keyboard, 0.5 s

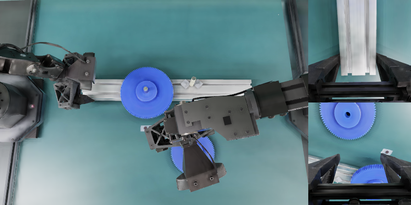R 39 578 59, 0 100 1, -95 0 -31, 73. L -215 657 198, 39 92 -2, -2 -1 -100, 60. Camera 682, -4 97 23, 100 4 0

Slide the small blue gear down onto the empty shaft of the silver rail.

R> d19 f14 s26 x1 L> x41
